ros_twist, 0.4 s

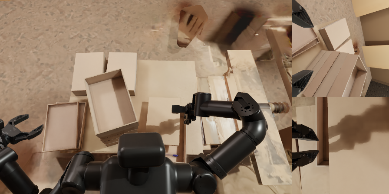R 361 -284 152, 0 4 -100, 100 -8 0, 25. L 264 550 427, 71 -41 -57, -49 -87 2, 103. Camera 1 -33 1341, 40 2 -91, 2 -100 -1

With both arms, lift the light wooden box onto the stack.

right_twist: {linear: {x: -0.034, y: -0.073, z: -0.050}, angular: {x: -0.39, y: -0.09, z: 0.56}}
right_gripper: {position: 0.024}
left_twist: {linear: {x: 0.000, y: 0.000, z: 0.000}, angular: {x: 0.00, y: 0.00, z: 0.00}}
left_gripper: {position: 0.103}
